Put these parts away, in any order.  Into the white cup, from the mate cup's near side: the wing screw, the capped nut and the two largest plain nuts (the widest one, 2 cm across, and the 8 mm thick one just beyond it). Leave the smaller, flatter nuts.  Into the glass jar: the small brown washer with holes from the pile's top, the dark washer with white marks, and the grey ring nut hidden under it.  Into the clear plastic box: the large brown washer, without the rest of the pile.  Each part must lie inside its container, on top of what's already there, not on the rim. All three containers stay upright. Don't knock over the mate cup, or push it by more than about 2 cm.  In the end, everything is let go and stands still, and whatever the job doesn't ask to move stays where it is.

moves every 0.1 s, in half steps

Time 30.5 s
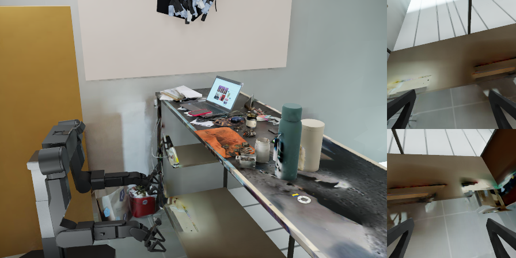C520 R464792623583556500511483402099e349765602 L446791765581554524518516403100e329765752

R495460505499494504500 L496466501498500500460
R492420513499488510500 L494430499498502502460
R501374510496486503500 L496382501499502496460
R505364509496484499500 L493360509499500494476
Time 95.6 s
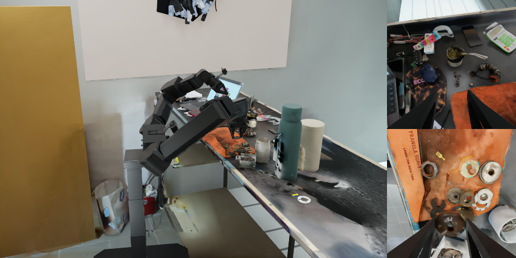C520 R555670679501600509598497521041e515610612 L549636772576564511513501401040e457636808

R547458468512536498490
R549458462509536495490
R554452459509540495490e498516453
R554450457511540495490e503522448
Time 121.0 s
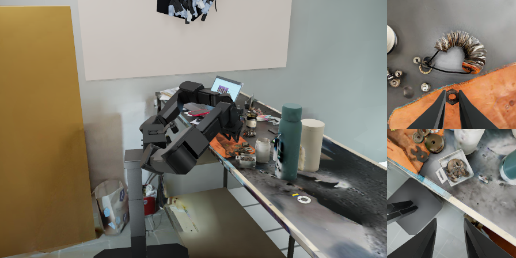C520 R544651622526590534579500439036e479634552 L566678740542590497493501400018e489630792

L529484431500510498500
L529482431498510498500
L529482431498510498500
L531484432498510498500
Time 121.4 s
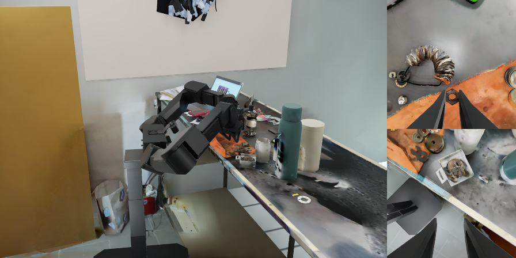C520 R544651622526590534579500439036e479634552 L570676727542590494485501401018e496629784

L530484429500510500500e544500455
L529484431500510500500e543500453
L532484430498510498500
L527482431498510498500
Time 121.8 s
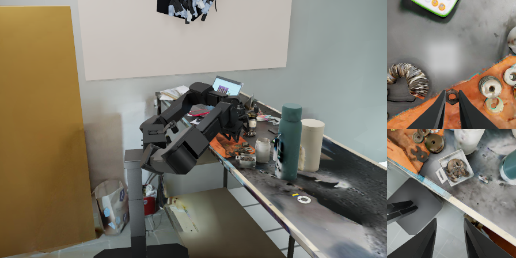C520 R544651622526590534579500439036e479634552 L574674714542590491477501403018e504628775

L528480429498510498500
L527484431498510500500
L530486429498510500500
L529484431498508500500
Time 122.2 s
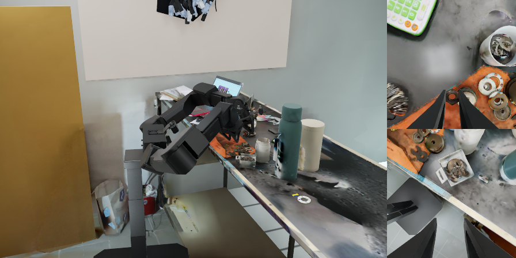C520 R544651622526590534579500439036e479634552 L579672701542590487469501405018e509627766

L527484431498510500500
L527484431498510500500
L529486433498508500500
L522490457
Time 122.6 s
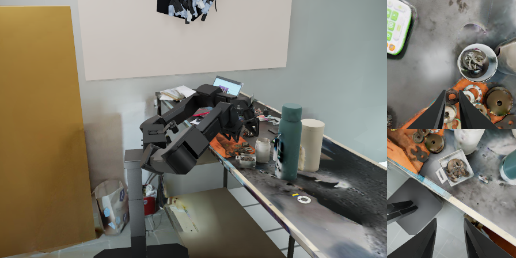C520 R544651622526590534579500439036e479634552 L582671689540590484462501408018e514627756

L517492462498506500500
L517494462498508500500
L520494458498506500500
L513496465
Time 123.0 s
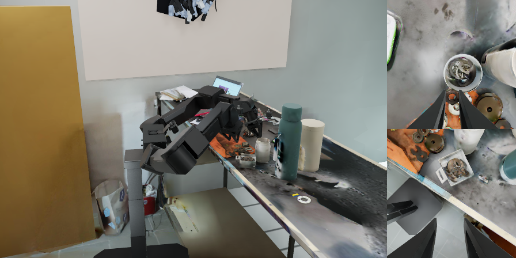C520 R544651622526590534579500439036e479634552 L584671682538591481456500410018e516628751

L513500480500502498500
L512506485
L510512485
L506512485500502500500
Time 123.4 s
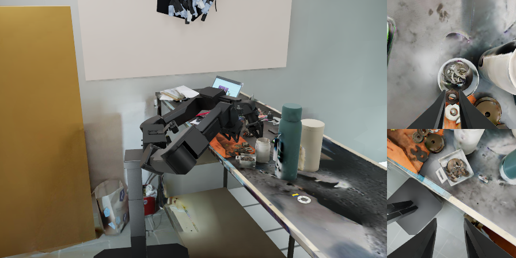C520 R544651622526590534579500439036e479634552 L585673679537591481455500411018e518629748

L508508485
L510508487
L510508485500502498500
L508504489
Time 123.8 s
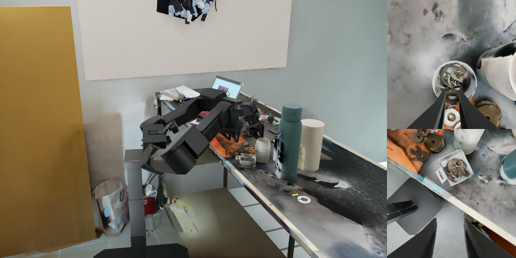C520 R544651622526590534579500439036e479634552 L586675678537591480453499412018e519630747

L507500493
L507496495
L507494495
L505494495
L505496495
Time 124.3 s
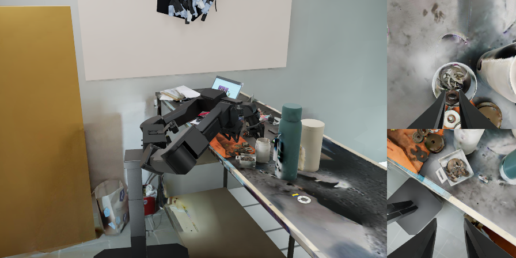C520 R544651622526590534579500439036e479634552 L586675677537591480453500412018e519631747

L503496496
L502496498
L502496500
hold
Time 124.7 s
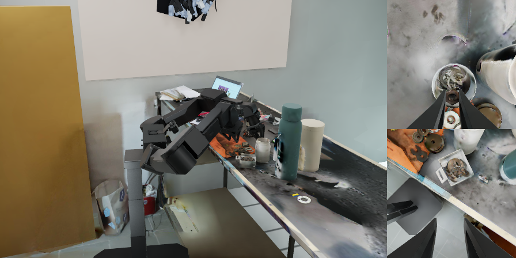C520 R544651622526590534579500439036e479634552 L586675677537591480454500411018e519631747

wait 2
L501500496
L503502494
L501506494
L500510498
L498514500
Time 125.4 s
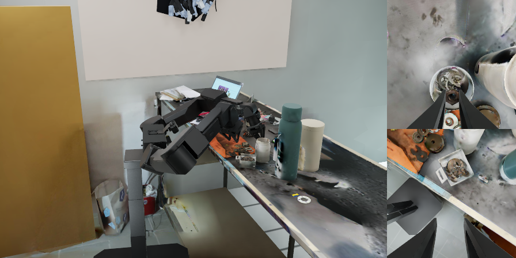C520 R544651622526590534579500439036e479634552 L587675676538590480453500411018e519631746

L498518500
L498518500
L498516500
L498512502502500502514
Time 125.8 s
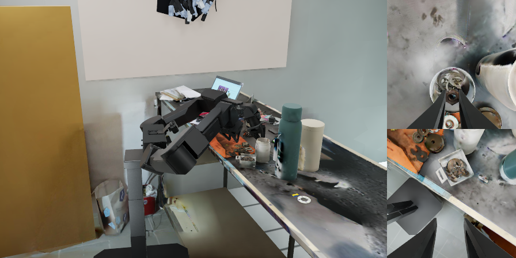C520 R544651622526590534579500439036e479634552 L587676676538590480454500411019e520631746

L496512501502500502509
L496512499502502502505
L496510499
L498510500
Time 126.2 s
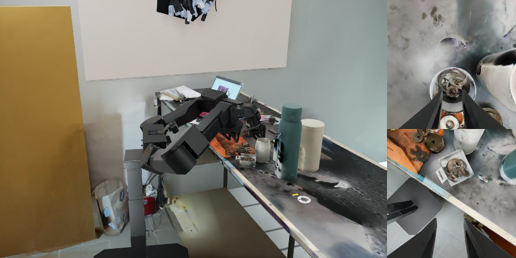C520 R544651622526590534579500439036e479634552 L587676676538590480454500411026e520631746

L498508500
L500490500
L500472500
L500450514498496498500
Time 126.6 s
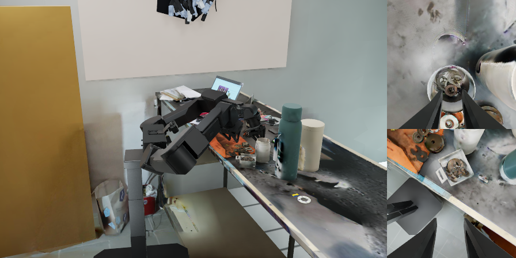C520 R544651622526590534579500439036e479634552 L587677676536591480452500412026e520632745

L498434530497490496500
L493438556497482492500
L488454575497478492500
L478482576499484496500
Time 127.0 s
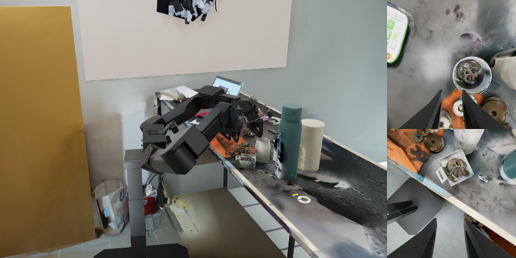C520 R544651622526590534579500439036e479634552 L586670687540590485464500407026e516628752

L475490567499488496500
L474492571501488496500
L474490573501488496500
L476490574501488496500
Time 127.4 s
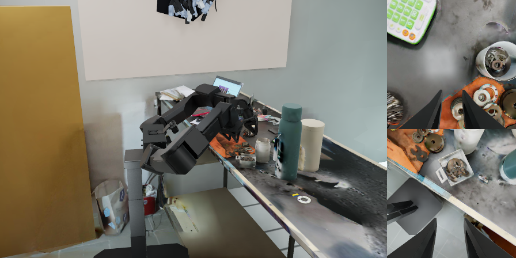C520 R544651622526590534579500439036e479634552 L582672701543590489474501404026e511628763

L474490571501488496500
L476492574499488494500
L476490574499488494500
L476492575501486496500
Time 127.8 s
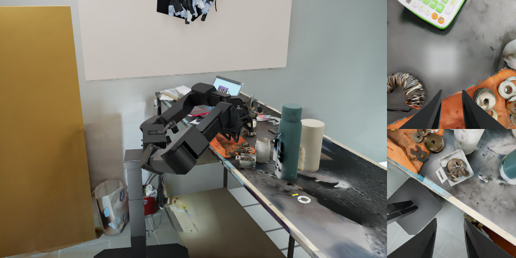C520 R544651622526590534579500439036e479634552 L578674715545589493483500401026e505629774

L476490574501486496500
L476488572499488494500
L480490574499486494500
L478492576501486494500
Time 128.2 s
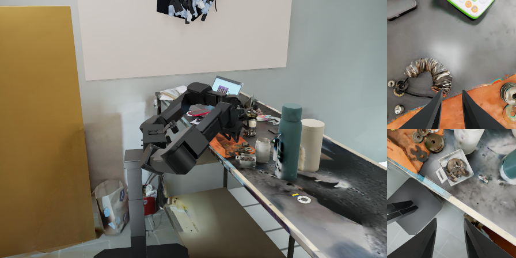C520 R544651622526590534579500439036e479634552 L575675727546589496492500400026e500630782

L478490574501488494500
L478488574499486494500
L480490576499484494500
L478492574501486494500
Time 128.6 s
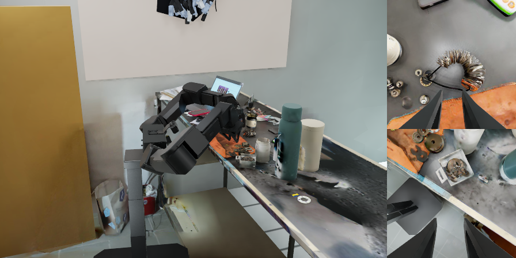C520 R544651622526590534579500439036e479634552 L571676743547588502503500400026e492632791

L478490574501486494500
L478490574499486494500
L478494574499486494500e455518538
L486492549501490496500
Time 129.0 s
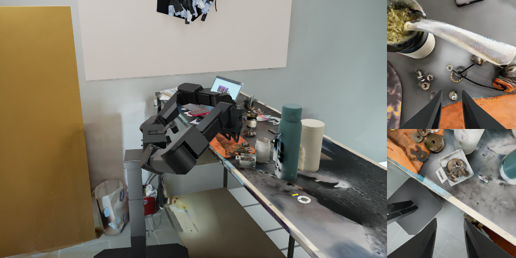C520 R544651622526590534579500439036e479634552 L568677757550586507512501401026e484635797

L487498537498490498500
L489502535499490496500
L486504543499488496500
L489500535498490498500
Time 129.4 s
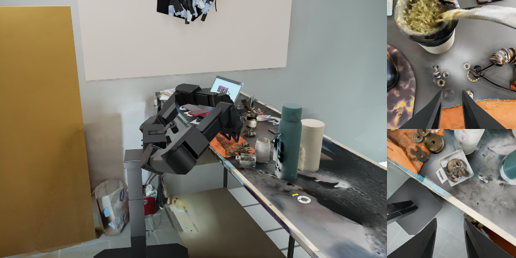C520 R544651622526590534579500439036e479634552 L566678764550586510519500402026e481636800

L495504520
L500508516
L499510520500496498500
L497514520
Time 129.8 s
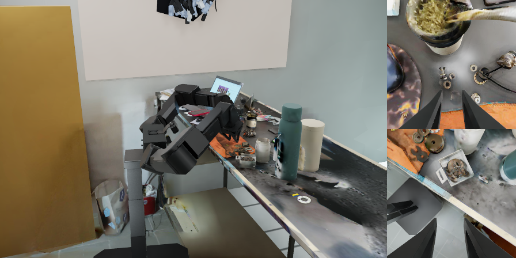C520 R544651622526590534579500439036e479634552 L567679766551585511521500402026e480637801

L498516514
L498514514498496500500
L498514516
L498514512
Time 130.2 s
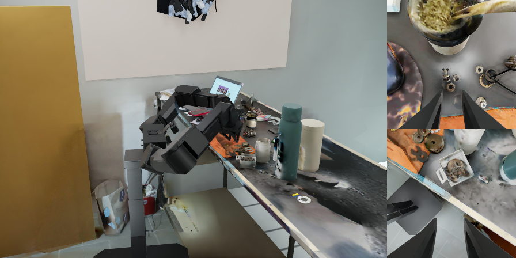C520 R544651622526590534579500439036e479634552 L567682768550586512523500403026e480639802

L497508510
L497504506
L497500506
L497500506
L497500506
L497500506
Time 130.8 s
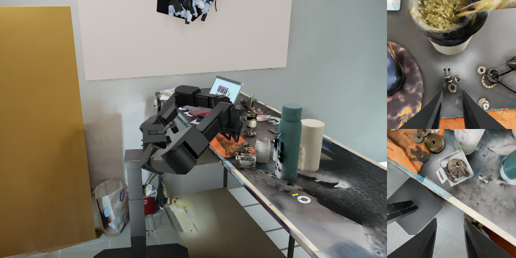C520 R544651622526590534579500439036e479634552 L567683769550586512523500403026e480639802

L497500504
hold
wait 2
L502508500
L506514499
